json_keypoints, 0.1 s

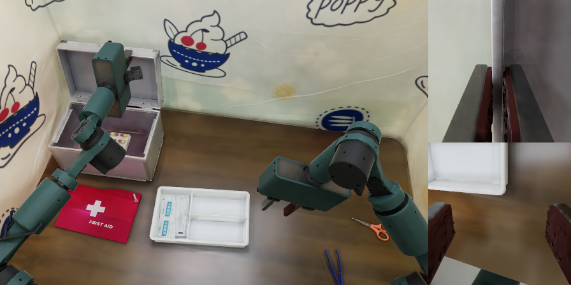R 426 -163 184, 2 35 -94, -6 -94 -35, 43. L 774 191 275, 98 -11 -19, -19 2 -98, 4. Camera 63 -44 924, 58 2 -82, 4 -100 0
{"right": {"points": [423.4, -204.1, 297.0, 427.8, -133.4, 195.2, 424.0, -191.9, 173.6]}, "left": {"points": [657.3, 204.4, 297.7, 772.0, 191.0, 263.1, 776.5, 190.5, 286.6]}}

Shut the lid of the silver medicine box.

{"right": {"points": [423.5, -204.2, 297.1, 427.9, -133.5, 195.3, 424.1, -191.9, 173.7]}, "left": {"points": [645.1, 205.1, 290.0, 762.1, 191.1, 265.1, 764.5, 190.9, 284.9]}}
